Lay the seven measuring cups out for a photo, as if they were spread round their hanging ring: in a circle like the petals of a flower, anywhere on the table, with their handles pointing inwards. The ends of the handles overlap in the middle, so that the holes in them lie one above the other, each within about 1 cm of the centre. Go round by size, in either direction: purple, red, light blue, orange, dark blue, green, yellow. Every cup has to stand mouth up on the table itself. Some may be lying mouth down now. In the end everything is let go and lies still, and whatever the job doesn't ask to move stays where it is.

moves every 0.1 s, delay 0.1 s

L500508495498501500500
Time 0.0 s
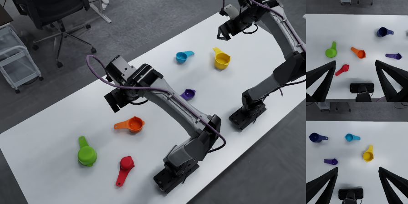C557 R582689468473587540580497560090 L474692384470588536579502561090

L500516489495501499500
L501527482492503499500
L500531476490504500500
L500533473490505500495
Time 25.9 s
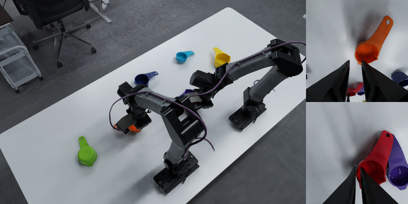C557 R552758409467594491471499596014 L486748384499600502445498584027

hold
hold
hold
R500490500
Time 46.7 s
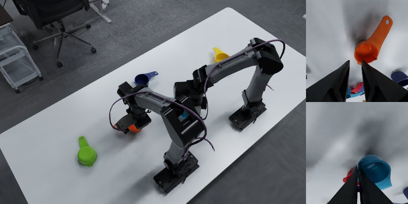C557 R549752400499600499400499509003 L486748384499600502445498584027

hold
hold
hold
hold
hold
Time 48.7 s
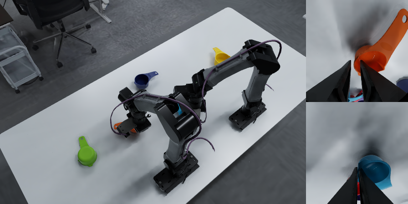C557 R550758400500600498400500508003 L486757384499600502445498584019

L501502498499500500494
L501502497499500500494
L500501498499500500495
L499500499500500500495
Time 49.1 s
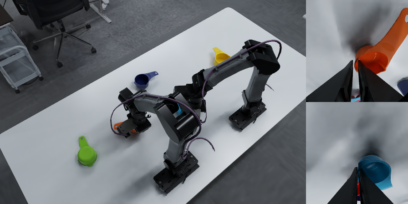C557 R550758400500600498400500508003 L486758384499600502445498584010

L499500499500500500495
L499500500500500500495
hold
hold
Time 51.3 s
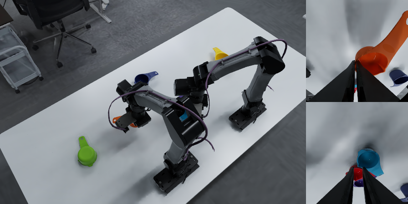C557 R550747400501600498400501508019 L486744383499600501445498584003

R498487500
R497487500
R497489500
R499494500
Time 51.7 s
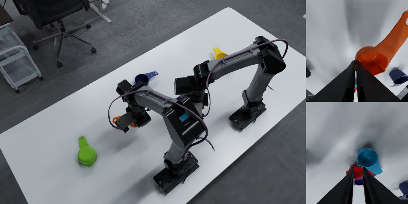C557 R549745400500600498400500508019 L486744383499600501445498584003

hold
hold
hold
hold
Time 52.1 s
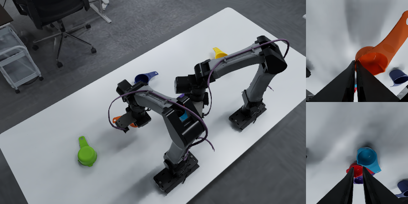C557 R550744400499600498400500508019 L486744383499600501445498584003

hold
R499499506500503501500 L504501502500507500500
R499497512500505502500 L507502505500515500500
R499495518500508504500 L511502507500522500500
R499494521500509505500 L513503508500526500500
R501494524501510505505 L514504507500527500500
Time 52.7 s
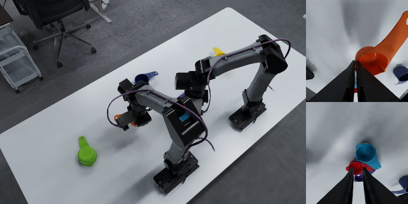C557 R549742404497600498401497514019 L488744385499600502456498590003

R502497526501510504505 L514504507500528500500
R502498528502511504500 L515505506500529499500
R502498528502511505500 L516506506500529499500
R501497529502511505500 L516506506500529499500
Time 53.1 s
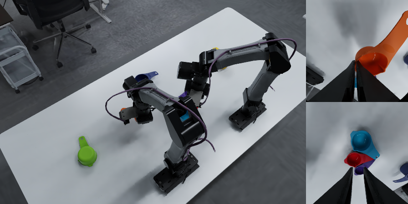C557 R549739412491600499404492526023 L492744387499600502481498598003

R501497529503511505500 L516507506500529499500
R500497529503511505500 L517508505500529499500
R500497529503511505500 L517508505499529498500
R499498520502508504500 L517508505499529498500
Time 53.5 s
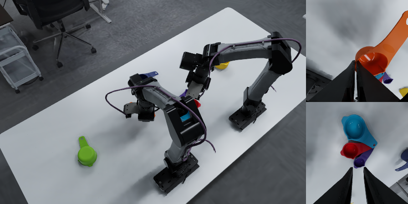C557 R550737421487599502408487538023 L496745390499600502508498600003

R499501511502504503500 L517508505500529498500
R498502504 L517509506500529498500
R499503502 L517509506499529498500
R499503501 L517510506499529497500
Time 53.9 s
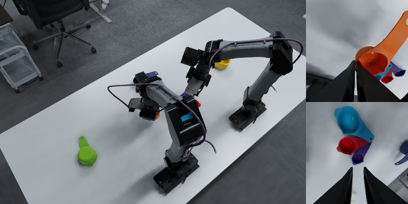C557 R550736425485599504410485542023 L500745392499600502535498594003

R500503501 L517510506499529497500
R500503501 L517509506500529497500
R500502501 L517509507501530498500
L517510508501530498500
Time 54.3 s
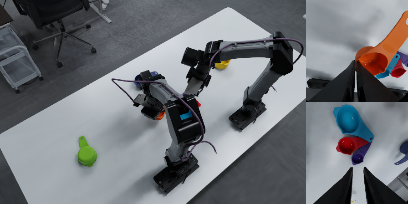C557 R550737425484599505411484542023 L505746393500600501559499581003

L517511507500529498500
L517513507499529497500
L517513506500529497500
L516512506500528497500
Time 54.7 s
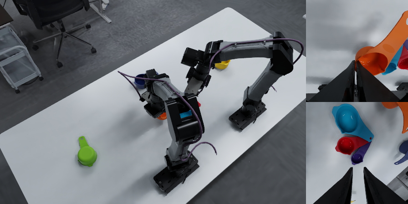C557 R550737425484599505411483542023 L509748395500600500579499561003

L515510506501525497500
L514511505500522497500
L514511505500519497500
L514510504500519497500
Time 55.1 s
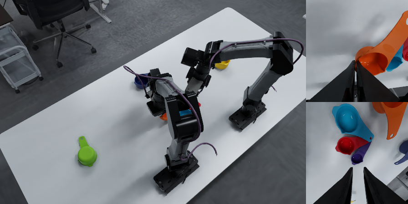C557 R550737425484599505411483542023 L512749396501600500591499541003

L514509505501518497500
L512508504501515497500
L509508502501510497500
L507507501500506497500
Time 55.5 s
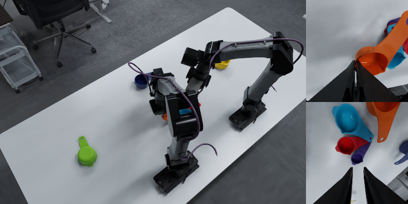C557 R550737425484599505411483542023 L514750397501600500596499527003

L507507500500504497500
L507507499500503497500
L507506500500503497500
L506506499500502497500
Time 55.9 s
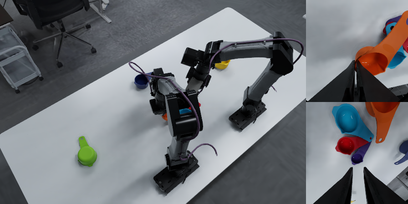C557 R550737425484599505411483542023 L514751398501600501597498524003

L504504499
L502503499
hold
hold
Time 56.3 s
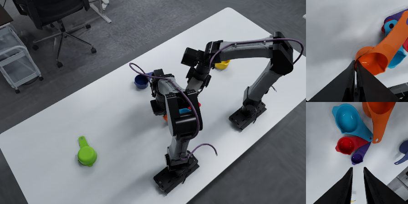C557 R550737425484599505411483542023 L516752398504600500597496522003

hold
hold
L500506499499500501500
L500512499
L500516499
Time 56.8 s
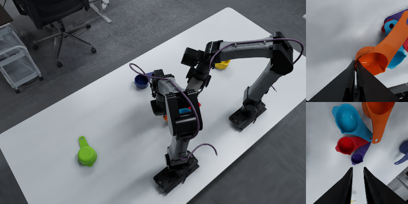C557 R550737425484599505411483542023 L516753397504600500597496522003

L499515500
L498511503
L498507504
L498504504
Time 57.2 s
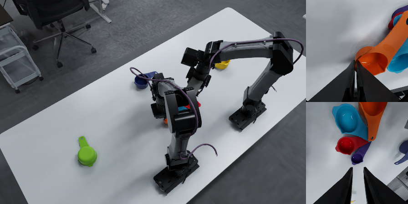C557 R550737425484599505411483542023 L516758396504600499597496522003

L498501503
L499500501
hold
hold
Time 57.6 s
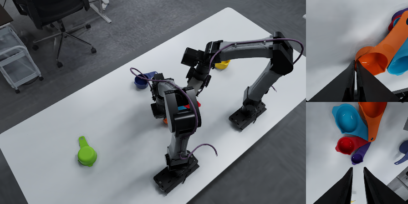C557 R550737425484599505411483542023 L516758397504600500597496522003

hold
L499500500500500501516
L499500500500500501516
L499500500500500501510
hold
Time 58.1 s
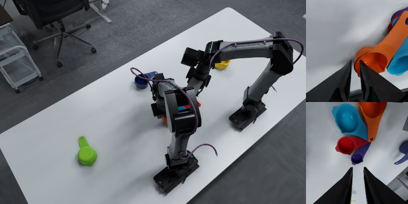C557 R550737425484599505411483542023 L516758397504600500598496522018

hold
hold
L499489500
L500479500
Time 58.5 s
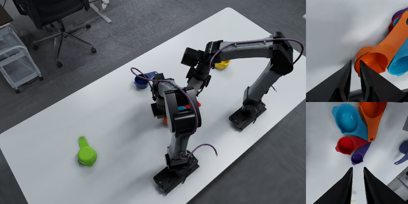C557 R550737425484599505411483542023 L516758397503600500598497522018

L497467499
L494456500502499500500
R494501502499503500500 L483462494502495500500
R488501503499507500500 L474473484500492500500
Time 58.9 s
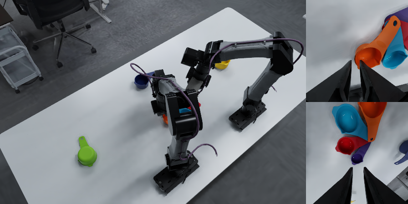C557 R550737425484599505411483542023 L516751398503600501597497522018

R479502505498511501500 L466485475498490500511
R472503506497513501500 L464490475499491500511
R467502508497516502500 L463492476500492500516
R464502509497517503500 L463494476500492500510
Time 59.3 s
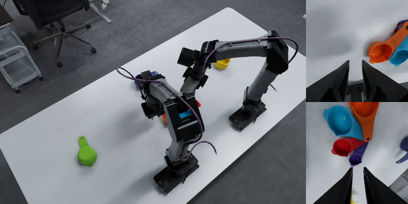C557 R546738426486599505415485551023 L504747392503600501593497536031

R462502509497518504500 L463495475499493500515
R462503509497519504500 L464496475500493500511
R462503508496519504500 L463496476500493500516
R462503508496519504500 L463495477500493500511
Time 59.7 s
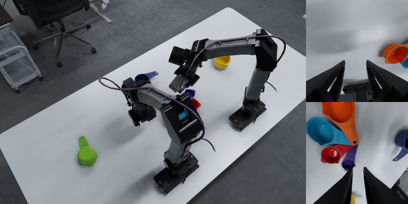C557 R536739429485599505426485565023 L491747385502600501588498548051

R461504508496519504500 L462495479500493501516
R461504507495519504500 L460495481500493501511
R461505507495519504500 L459494481500492501515
R462505506495519503500 L458494481501492501510
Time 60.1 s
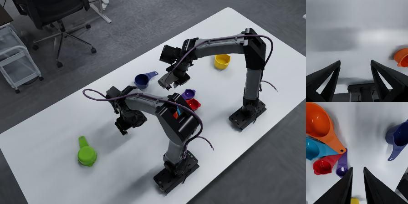C557 R526740432483598505439485578023 L479747377502600501581498558071

R462505506495519503500 L458494480501492501516
R463506506495519503500 L459495480501492501511
R465507505494519502500 L459495480500492501506
R466508505494519502500 L459495479500492500500
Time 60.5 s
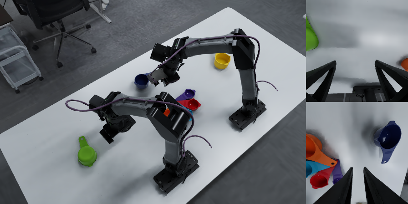C557 R514741435481598506456486589023 L466747371501600501573499568089

R466508505494519501500 L459495479500492500500
R467508505494519501500 L460495478500491500500
R467509504494519501500 L461496477500491500500
R468510504494518501500 L462496477500491500500
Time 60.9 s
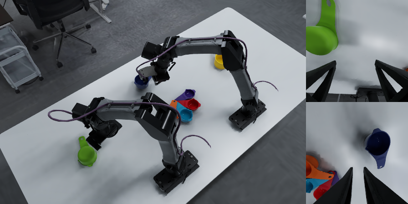C557 R504742438479598506473489596023 L452747365500600501565499576089

R470510503494517501500 L464496478500491500500
R473510502494515500500 L469496481500492499500
R478509501495513500500 L475496484500494499500
R486509499496509499500 L485496489500496499500
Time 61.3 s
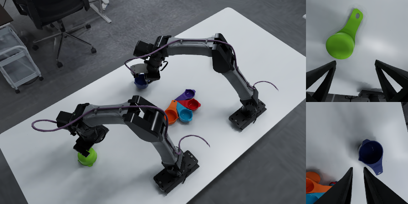C557 R495743441478597505490492599023 L440747359499600501556500583089

R489509499496507499500 L488497491500497498500
R489509499497506499500 L489497491500497498500
R487509499497506500500 L486497491500496499500
R488510499497505500500 L489497491500496499500
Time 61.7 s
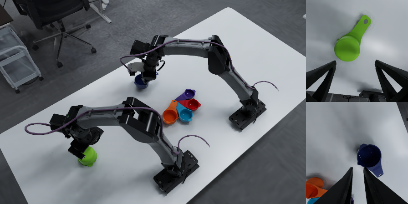C557 R491743442478597505498494600023 L436746357499600500554500584089

R490510499497504499500 L490497492500496499500
R489510499498504499500 L490497492500496499500
R489510499498504500500 L490498492500496499500
R490510499498503500500 L490498491500496499500
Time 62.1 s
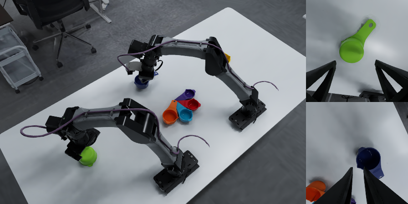C557 R489743442478597505503496600023 L433746355499600500551500586089

R492510498 L493497493
R493509498 L495497495
R494509498 L498497496
R494509498 L498498497
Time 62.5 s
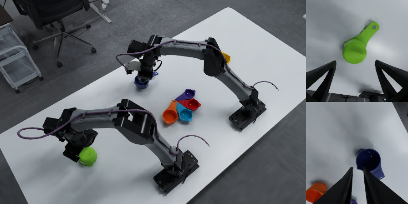C557 R488743443478597504505497600023 L431746354499600500549501587089

R494509498 L497498497
R494509498 L497498497
R495509498 L498498497
R496505498 L499499498
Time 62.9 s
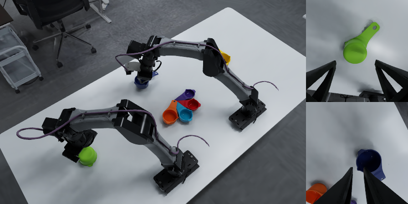C557 R488745443478598504505497600023 L431746354500600500549500587089

R497501499
R497498500
R497497501
R498497501
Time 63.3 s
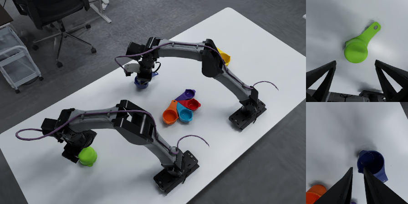C557 R487746442479598503505498600023 L431746353500600500548500588089

R499498501
hold
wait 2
R501509500
R501518500500501500500
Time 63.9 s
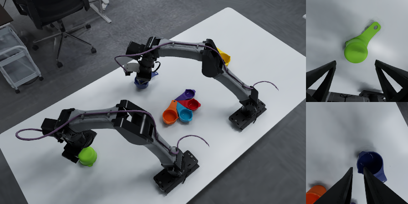C557 R486746442477597504505498600023 L431746353500600500548500588089

R501525499
R501523500
R497513501
R497509501
